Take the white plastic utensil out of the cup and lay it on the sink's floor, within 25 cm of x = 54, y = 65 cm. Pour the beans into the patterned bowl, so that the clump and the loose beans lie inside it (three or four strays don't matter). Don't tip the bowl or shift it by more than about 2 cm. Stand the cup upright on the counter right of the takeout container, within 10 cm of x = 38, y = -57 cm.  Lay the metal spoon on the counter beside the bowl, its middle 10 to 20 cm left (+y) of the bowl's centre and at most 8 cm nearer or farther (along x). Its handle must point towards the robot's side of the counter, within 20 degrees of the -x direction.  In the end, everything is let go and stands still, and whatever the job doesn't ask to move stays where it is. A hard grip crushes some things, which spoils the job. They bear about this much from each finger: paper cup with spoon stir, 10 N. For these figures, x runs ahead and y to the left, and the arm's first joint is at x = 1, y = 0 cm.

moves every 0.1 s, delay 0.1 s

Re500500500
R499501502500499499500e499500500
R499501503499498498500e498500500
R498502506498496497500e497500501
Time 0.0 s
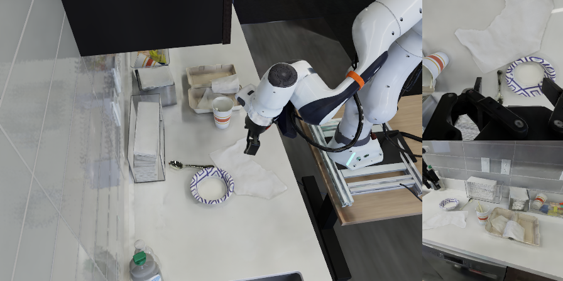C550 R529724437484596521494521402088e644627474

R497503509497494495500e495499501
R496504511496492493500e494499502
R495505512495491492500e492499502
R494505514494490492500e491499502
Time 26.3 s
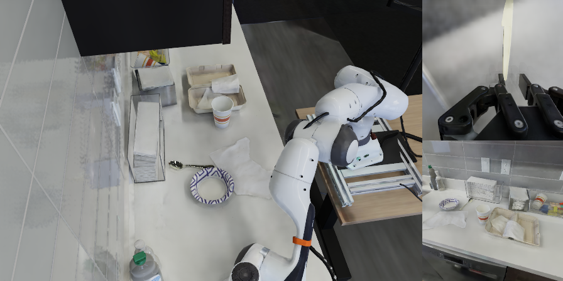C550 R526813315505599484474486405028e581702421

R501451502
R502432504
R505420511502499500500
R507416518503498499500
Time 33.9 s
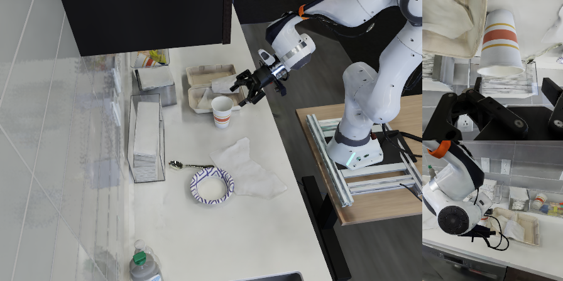C550 R521743506421554472533499406088e648629496

R501511505500502504500
R501511505500502504500
R502511504500502503500
R503509502
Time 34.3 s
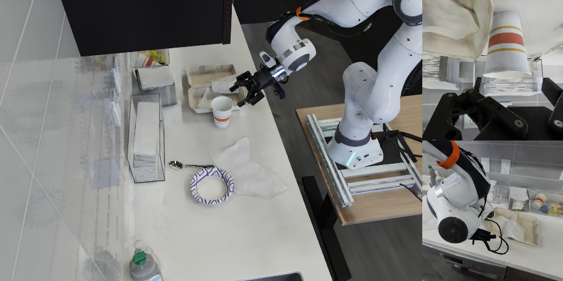C550 R520745508418550474530499404088e645629496

R504506500
R504504499
R505503498
R505502498
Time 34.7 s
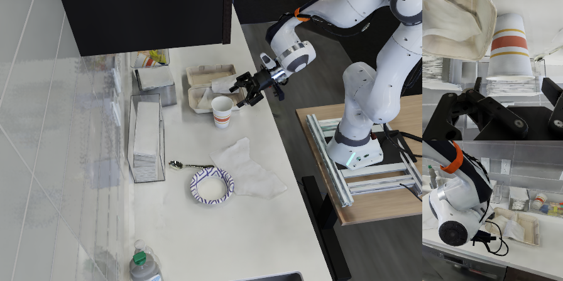C550 R520746509417550475529500404088e643628496

R505503498
R505503498
R505503498
R505503498
R505503497
R505503497
R505502498
R505502498
R505502498
R505502498
R505502498
R505502498
R505501498
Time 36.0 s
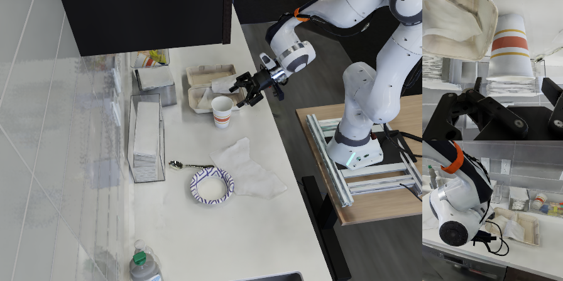C550 R520746509417550475529500404088e642628496

R505501497
R503500497
R502499497
R502499497
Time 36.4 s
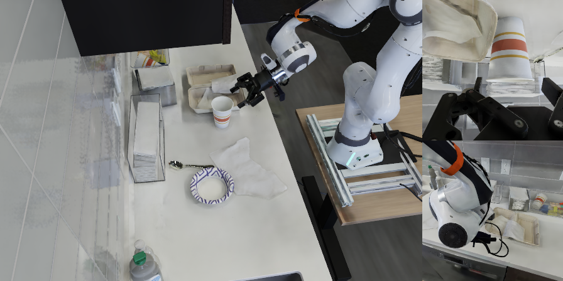C550 R521747509417550475529500404088e642628495

R502499497
R502499497
R501498497
R497503495
R492507493500499501500
R484515491499499502500
R478521490
R477523493500500500500
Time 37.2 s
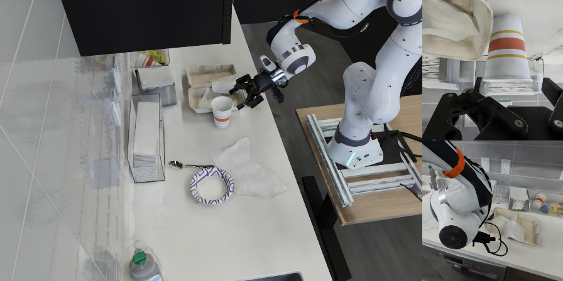C550 R519748506416547473530499405088e638628495

R476523495
R477520497501500499500
R479517497
R481514497501500500500
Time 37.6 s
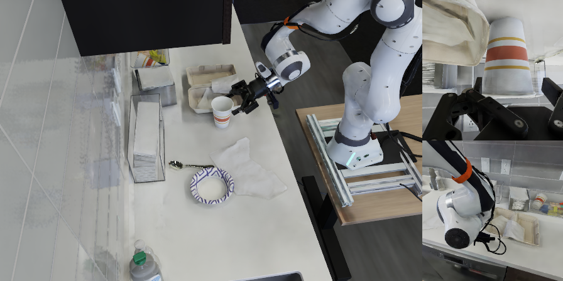C550 R514754505415546473530499405088e627628492

R485511498
R486509498
R487508497
R486508496
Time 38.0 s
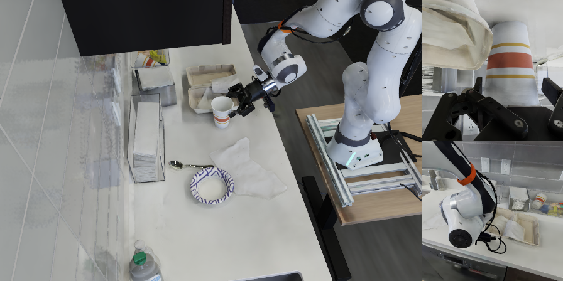C550 R511756505415545473530500405088e621629490

R486508496501500500500
R488507496
R491506497
R493504497
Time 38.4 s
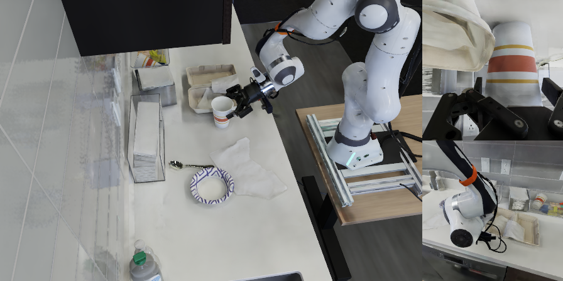C550 R509758504415545474530500404088e617629489

R494502497
R494501497
R494501497
R494501497
R494501497
R494501497
R494501497
R495501497
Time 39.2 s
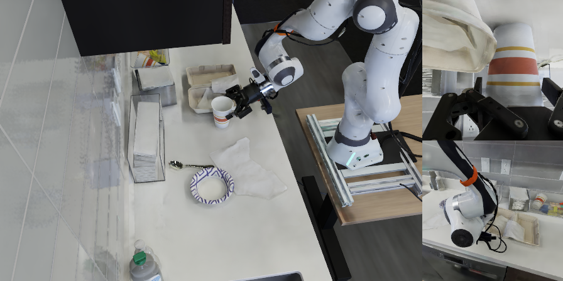C550 R509758504415545474530500404088e616630489

R497502498
R499502499
hold
hold
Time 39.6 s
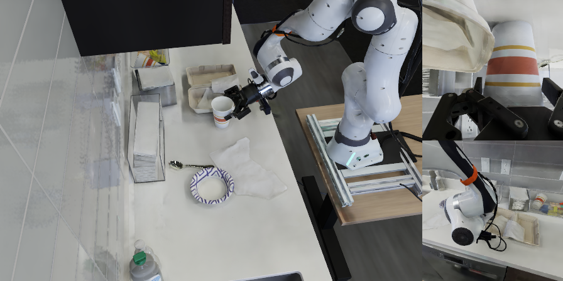C550 R508758503415545473530500405088e615630488

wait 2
R500500501500500499491
R500500501500500499491
R501500501500500499492
hold
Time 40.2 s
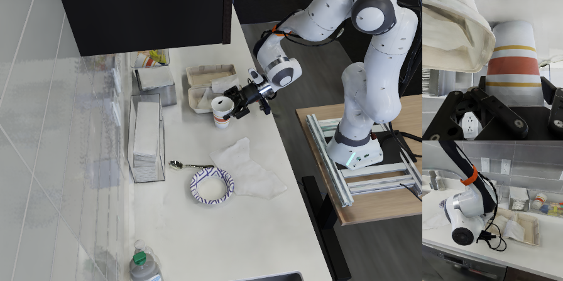C550 R508758504415545473530501405079e615630488

hold
hold
hold
hold
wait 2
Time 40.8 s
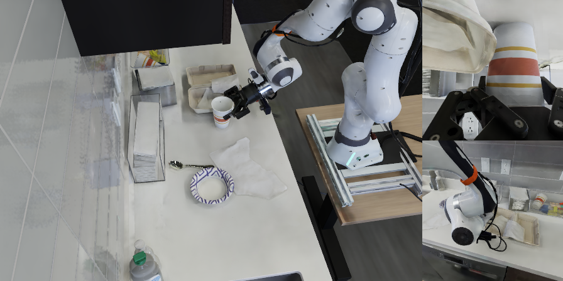C550 R508759504415546474530501405079e615630488

R500497499
R500495499
R500491499
R500487498
R501482498
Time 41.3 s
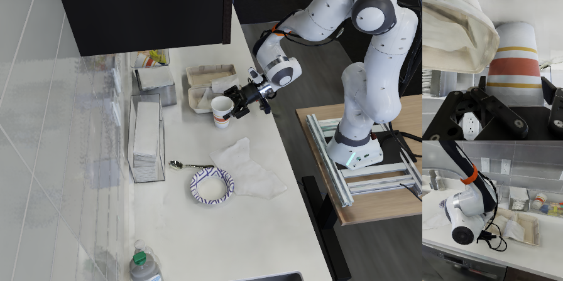C550 R507758504415546475529501404079e616630489

R502479497
R502472497
R502466496
R502461496
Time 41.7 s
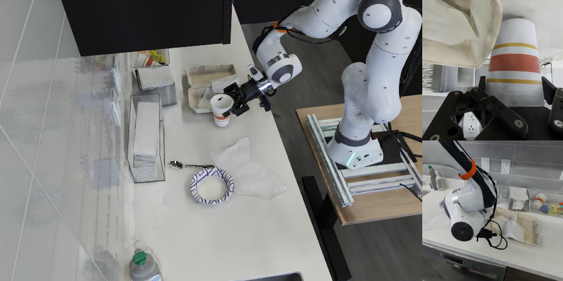C550 R507753505416547475529501404079e622629490

R503458496
R503467496
R504477496
R504488495
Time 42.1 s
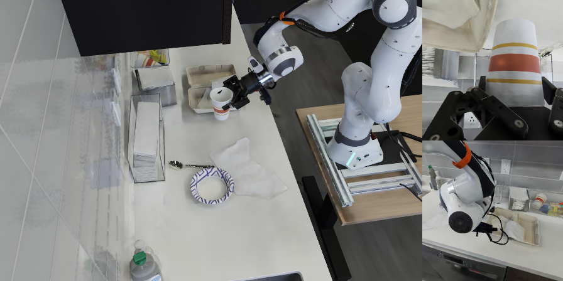C550 R507744505415546475529501404079e630628492

R505495495
R505499494
R506499494
R506499494
R506499494
R505499494
R505499494
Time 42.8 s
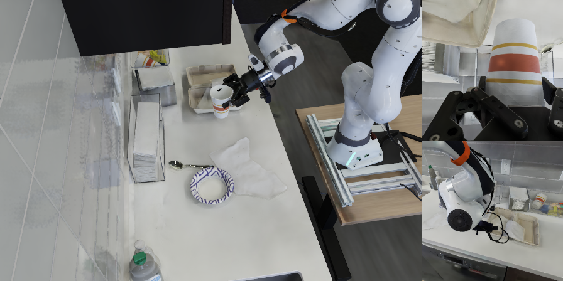C550 R507743505415546475529501404079e632628493

R505498495
R504498496
R504498496
R504498496
R504498496
R504498496
R504498496
R504497496
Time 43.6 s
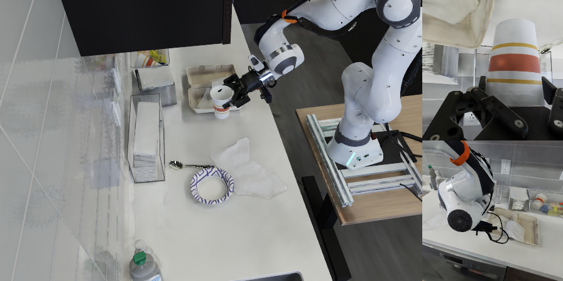C550 R507743504415547474529501404079e632628493

R503497497
R501498499
hold
hold
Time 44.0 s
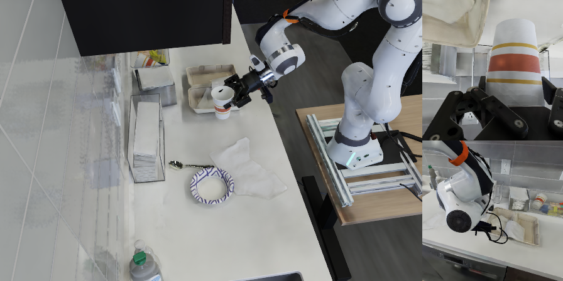C550 R508743503415546474530500405079e633628493

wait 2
R501500489497498499500
R502500477495496497500
R503500462492493495500
R503500452491491494500
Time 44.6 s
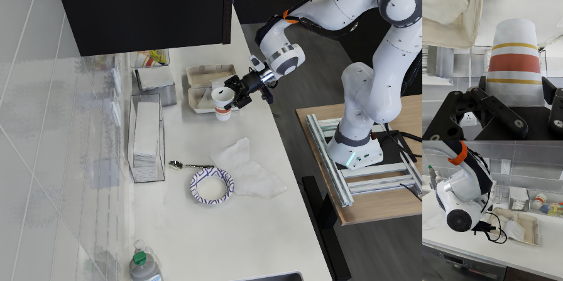C550 R508743499417547469533496406079e633628493

R503500448490491493500
R503500461492494495500
R503500461492494495500
R504500460492493494500
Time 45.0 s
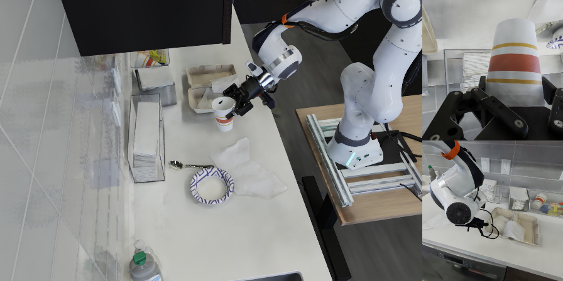C550 R509743486423549459540486409079e634628493

R504500453490492493500
R503500461492493495500
R503500460492493495500
R504501458491493495500
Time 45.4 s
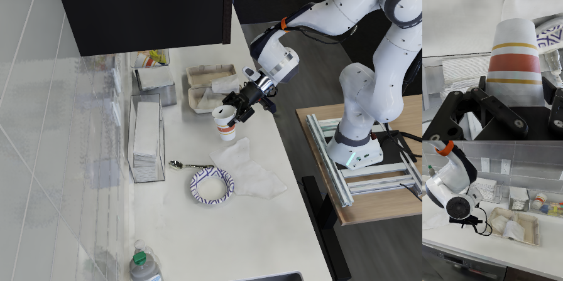C550 R510743474429550450545476414079e633628492

R504501452490492494500
R503502461492493494500
R503503460492493494500
R502505458491492493500
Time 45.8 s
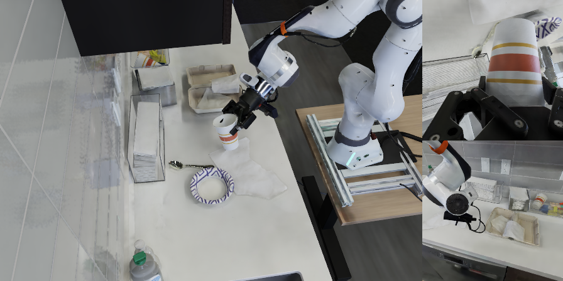C550 R512742462436548440550467420079e632627491

R502506453490491492500
R500507463492493493500
R498507462493493493500
R496506459492493493500
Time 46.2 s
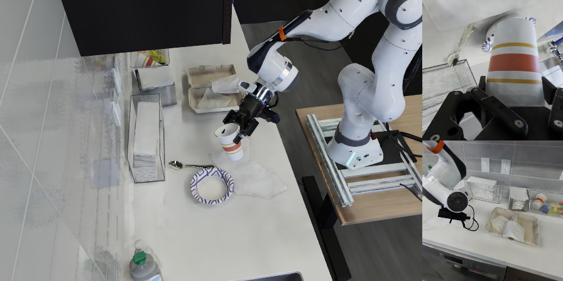C550 R514742450444546431553457427079e630627490

R496506453491491492500
R495506462493493494500
R495508462493493493500
R495508459493493493500
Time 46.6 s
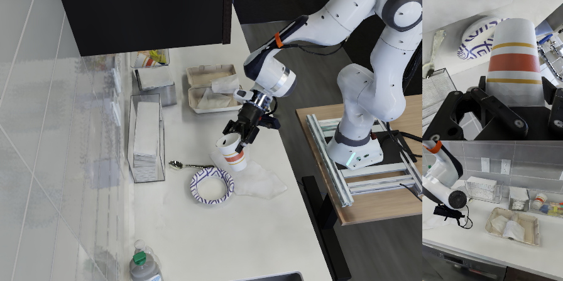C550 R516742438452543424556448436079e626628487

R495507453491491492500
R494507462494493494500
R494508461493493493500
R494508458492493492500
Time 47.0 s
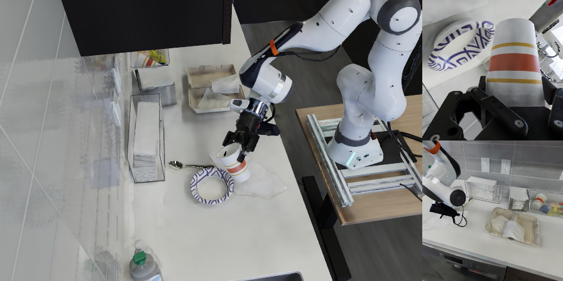C550 R517742427461539417557440444079e621628483

R494507454490492491500
R493508452488493489500
R492509453487494487500
R491510466490496490500
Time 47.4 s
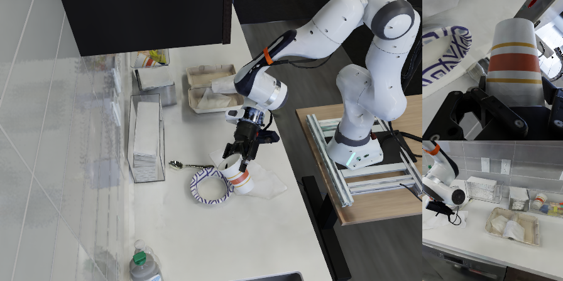C550 R519741414472533410555429457079e615630478

R488510475489499488500
R486509481487502485500
R485507486484504482500
R484507491483506481500
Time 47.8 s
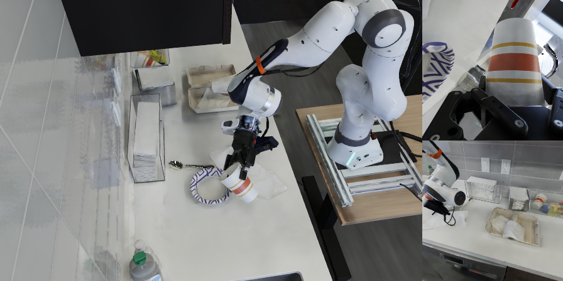C550 R519742407478526406546418467079e608632474

R483507496482506480500
R482508499482507479500
R482507499482507479500
R481508499483507479500
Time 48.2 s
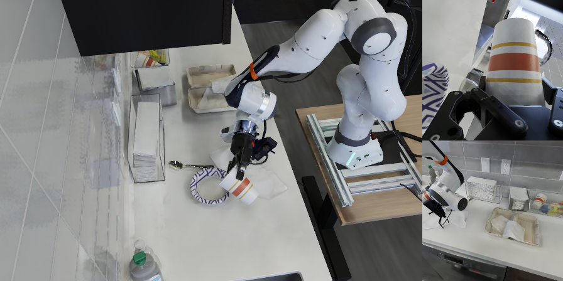C550 R518742407478515404526406480079e602635471

R481508499483506479500
R481508500484506478500
R480508502484505477500e470518496
R480508503485505477500e471518497
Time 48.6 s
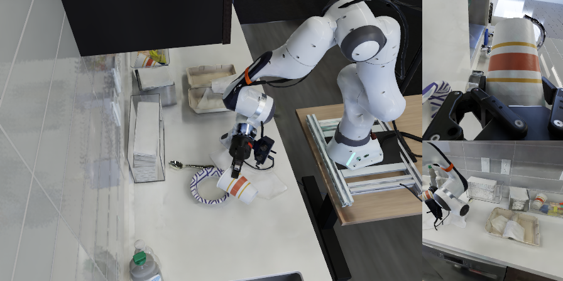C550 R517743407477506403504400493079e596638469

R480508504487504478500
R480508504490504480500
R481508503492503482500
R482507502493503484500
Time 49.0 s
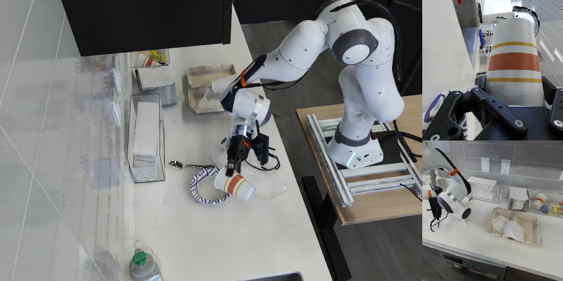C550 R515744409476502403483401502079e592640469

R483506502493503485500
R484506502493503486500
R484507503494503486500
R484507503494503487500
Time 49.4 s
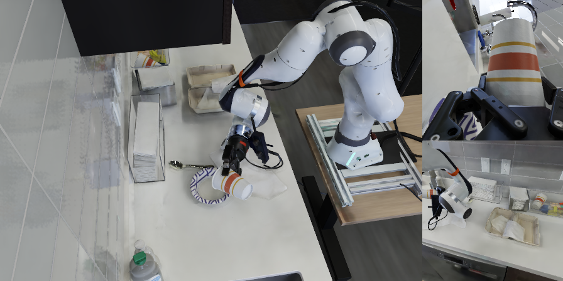C550 R513745409476502403469405506079e591641469

R484507503494502487500
R484506503494502487500
R485507503494502487500
R486507503494502487500
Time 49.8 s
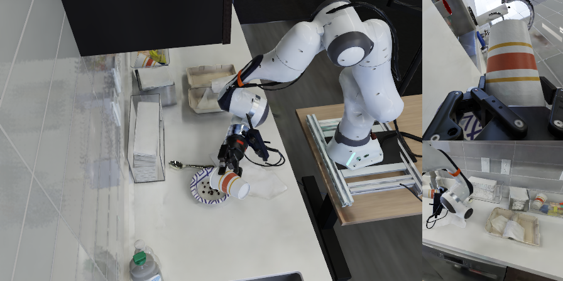C550 R511745410475501403458410509079e590642469

R487507503494502486500
R487507504494502485500
R488507503495501489500
R489506502496501493500
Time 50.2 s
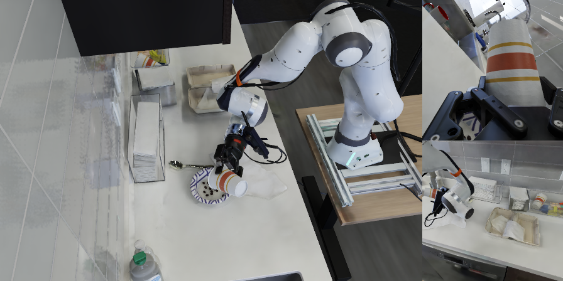C550 R510745411475501403447416513079e589642470

R490506500497501497500
R491506500
R492506499
R492506500
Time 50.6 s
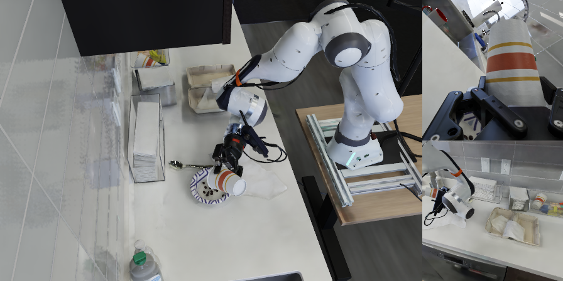C550 R510745411475501403445417513079e589642470

R492506500
R492506500
R492506500
R492506500
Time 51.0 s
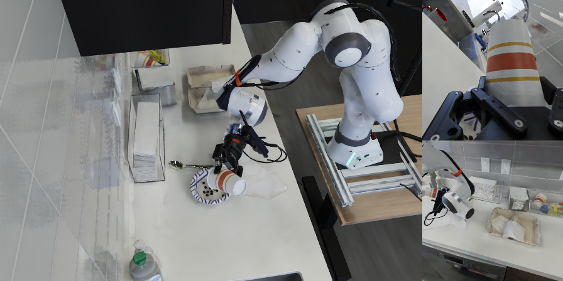C550 R510745411475501403445417514079e589643470

R492506500
R493505500
R494503500
R496501500
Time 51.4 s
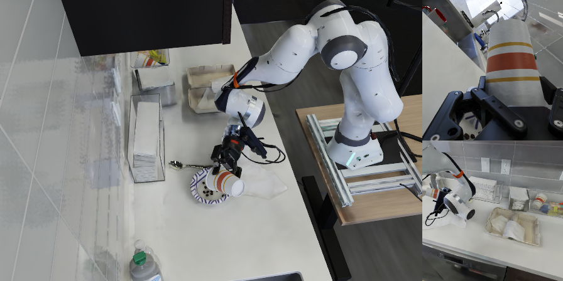C550 R508747411474500403444418515079e587644469

R498499500
R500497500
R500497500
R500496500
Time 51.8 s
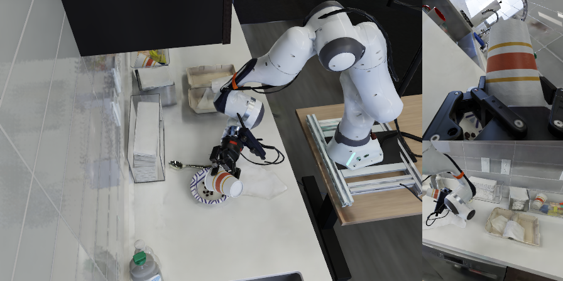C550 R507747411474499403444418515079e586645469

R500497500
R502496499501501504500
R504495498502501508500
R507492496505501516500
R510490494506501522500
R513488493508501526500
R515486492509501528500
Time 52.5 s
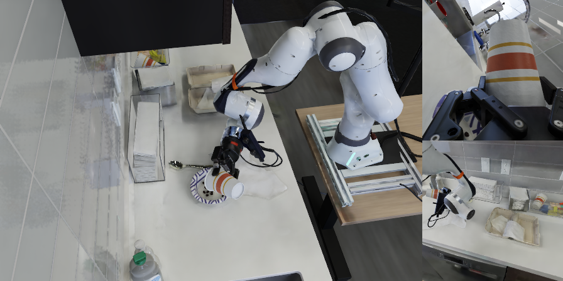C550 R508747410475499403458410512079e586645469

R517486493510500528500
R517486496512501528500
R516488499514500527500
R515488502516500527500
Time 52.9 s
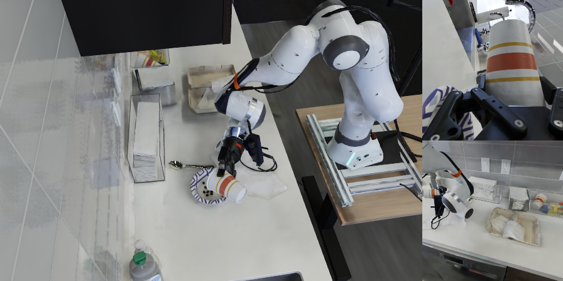C550 R510745408476500403483402504079e589643469

R515488505517499526500
R517489506518498526500
R518490509519497526500
R519490510519497526500
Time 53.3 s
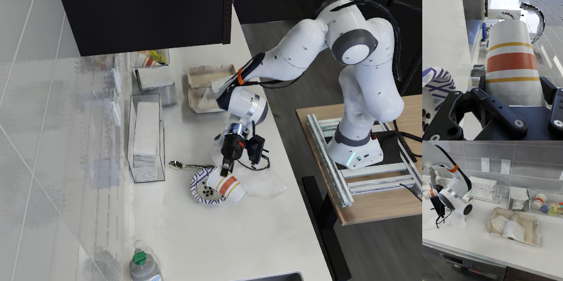C550 R510743409475508403507401490079e594639470

R517489517519497526500
R516488524520498525500
R513486535520498524500
R511485544520499524500
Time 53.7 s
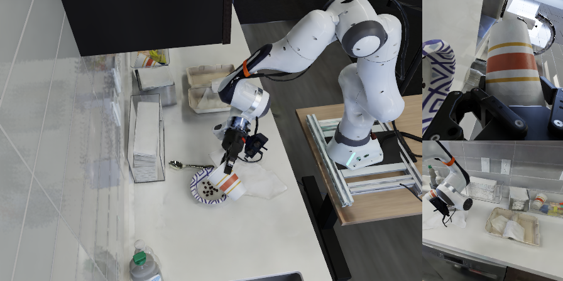C550 R510741414474518405529408474079e601635473

R512486537515499518500
R511486539514499517500
R511487541515499517500
R510489541515499516500
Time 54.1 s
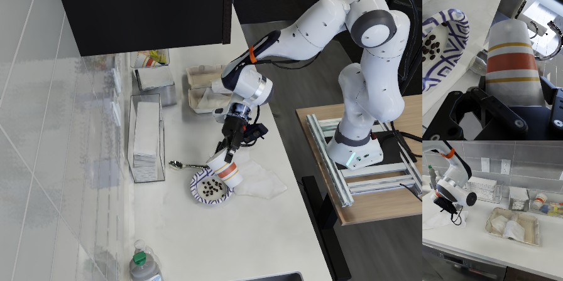C550 R508738425470526408543418462079e608632478

R509487545515499517500
R509486547515499518500
R509487544514499517500
R509487545514500517500
